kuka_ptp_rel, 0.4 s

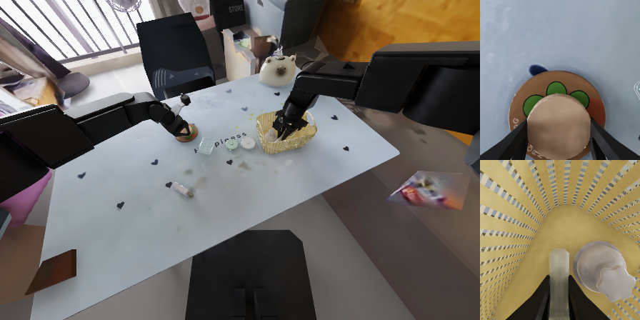R joints -74 21 97 -61 11 71 -23, 583 -128 32, -23 25 -94, 73 68 0, 15. L joints 57 -44 -77 69 65 -19 -51, 635 262 28, 24 -25 -94, -72 -70 0, 53. Torso joints 100. Base. Camera 217 24 502, 50 2 -87, -1 -100 -2

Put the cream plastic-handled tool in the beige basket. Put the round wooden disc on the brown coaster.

R: PTP_REL {A1 0.14, A2 -0.24, A3 0.20, A4 0.00, A5 0.07, A6 -0.03, A7 0.00}
R: GRIP(0.0)
L: GRIP(31.6)
